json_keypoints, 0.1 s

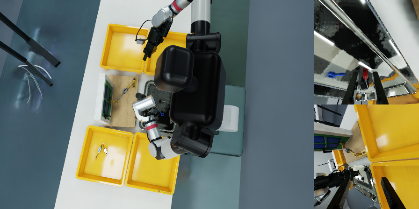R 276 -282 155, 28 65 -71, -28 -65 -71, 63. L 198 -1 18, -17 -19 -97, 73 -68 0, 28. Camera 127 276 1457, 3 -20 -98, -99 -14 0
{"right": {"points": [242.1, -360.5, 239.8, 287.5, -255.8, 184.5, 264.3, -309.2, 125.9]}, "left": {"points": [218.3, 21.4, 133.8, 215.3, -17.3, 17.8, 180.3, 15.1, 17.6]}}

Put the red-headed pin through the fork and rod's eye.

{"right": {"points": [242.0, -360.6, 239.9, 287.5, -255.8, 184.6, 264.1, -309.4, 125.9]}, "left": {"points": [218.6, 21.4, 133.6, 205.2, -7.9, 17.6, 190.5, 5.7, 17.6]}}
